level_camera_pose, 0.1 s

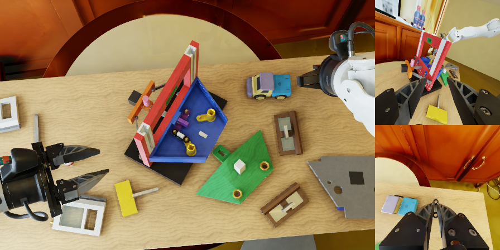R 272 924 391, -8 87 48, 99 -1 17, 5. L -160 851 187, 92 22 32, 38 -35 -86, 43. Camera 1064, 0 96 29, 100 0 0
R568731348492587548599499517005 L460713297592522532538465414043

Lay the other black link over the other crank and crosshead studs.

R554726343483587546594500535000
